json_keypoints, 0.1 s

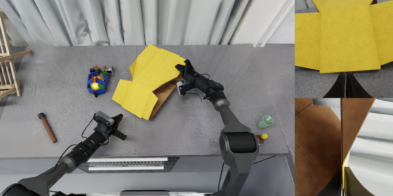R 567 -157 114, 78 56 -29, 17 26 95, 3. L 336 106 69, 77 -52 -36, -56 -83 -2, 0. Camera 6 -14 864, 47 0 -88, 0 -100 0
{"right": {"points": [474.2, -224.0, 148.7, 565.5, -159.9, 102.9, 569.3, -154.0, 124.4]}, "left": {"points": [243.3, 168.6, 112.0, 330.5, 98.0, 68.4, 341.8, 114.5, 68.9]}}

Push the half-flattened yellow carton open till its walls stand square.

{"right": {"points": [476.3, -222.9, 143.6, 569.2, -162.1, 97.0, 573.2, -156.8, 116.4]}, "left": {"points": [247.9, 164.6, 91.2, 333.3, 94.1, 43.9, 344.5, 110.7, 43.7]}}
